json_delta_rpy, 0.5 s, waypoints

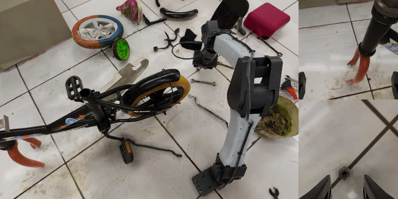R 434 -421 35, 19 -15 -97, -61 -79 1, 36. L 276 389 304, 84 0 -54, 0 -100 0, 98. Camera 112 17 702, 37 -19 -91, -45 -89 0

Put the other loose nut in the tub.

{"right": {"position": {"x": 2.2, "y": 2.6, "z": -23.6}, "rotation": {"roll": 0.2, "pitch": 0.3, "yaw": 4.3}, "grip": 0.38}, "left": {"position": {"x": 0.0, "y": -0.1, "z": 0.0}}}
